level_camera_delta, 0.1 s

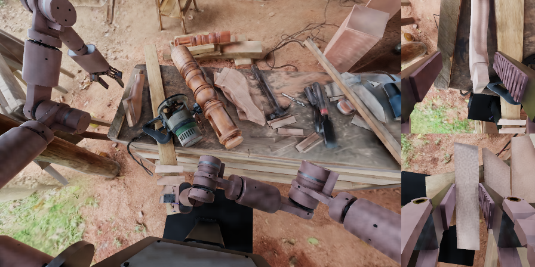R -158 704 11, -41 91 -1, -3 0 100, 26. L -403 537 457, -1 100 7, 100 0 5, 61. Camera 740, -6 92 39, 100 7 0

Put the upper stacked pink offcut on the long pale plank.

R500501499500499500513 L500500500500500500501
